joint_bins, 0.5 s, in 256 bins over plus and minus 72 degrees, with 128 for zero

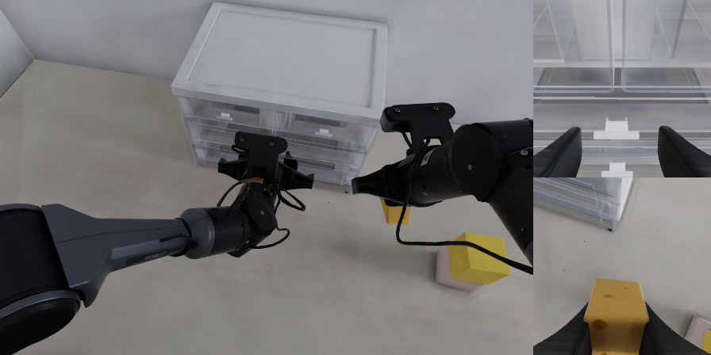R joints 10 96 -80 1 55 1, 387 -177 198, 37 10 -93, 27 -96 0, 26. L joints -48 125 -76 -82 -39 55, 471 24 109, 88 2 -48, 1 -100 -1, 50. Camera 104 -43 634, 51 11 -85, 21 -98 0

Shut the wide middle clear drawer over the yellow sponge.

128 128 128 128 128 128 63 127 128 128 126 127 129 58
